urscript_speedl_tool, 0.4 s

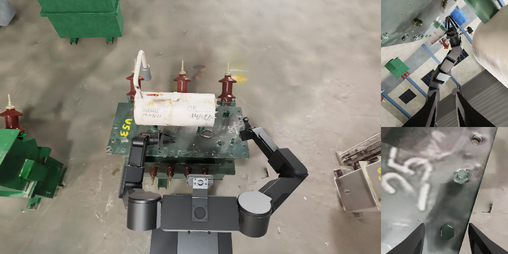R 377 1257 618, -16 92 36, 95 4 32, 50. L -75 1140 523, 99 14 5, 6 -65 76, 22. Camera 1251, 2 88 47, 100 -2 0

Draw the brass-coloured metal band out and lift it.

speedl(in_tool([0.000, 0.000, 0.000, 0.00, 0.00, 0.00]), a=5) # right
rq_move(128) # right
speedl(in_tool([-0.002, 0.004, 0.012, 0.00, -0.02, 0.00]), a=5) # left
rq_move(198) # left
